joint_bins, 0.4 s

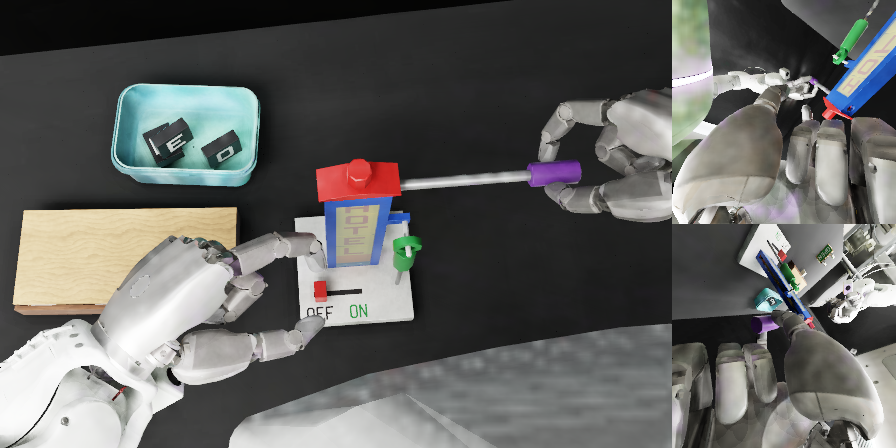R joints 89 -79 -14 117 -75 -11 -9, 406 -178 244, 8 61 -79, -99 13 -1, 17, tips -43 -83 195, -42 -108 196, -24 -79 96, -4 -83 91, 16 -88 80. L joints 47 -66 16 114 -81 -24 23, 327 51 270, -5 -91 -40, 95 -18 27, 34, tips -46 73 198, -45 115 197, -25 76 99, -5 79 94, 14 82 84. Camera 191 54 871, 31 -5 -95, -17 -99 0

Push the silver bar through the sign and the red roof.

128 136 128 130 128 125 120 26 128 128 128 128 128 128 128 128 128 128 128 128 128 128 128 128 128 128 128 128 128 128 98 128 128 128 128 128 128 128 128 128 128 128 128 128 128 128
